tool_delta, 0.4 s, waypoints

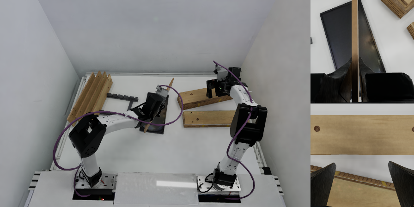R 350 832 659, -20 73 66, 97 3 25, 92. L 6 829 557, 31 52 80, 89 14 -43, 8. Camera 972, -1 82 57, 100 1 0

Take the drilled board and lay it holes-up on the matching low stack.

R570438427539521543501 L618508448547527534492
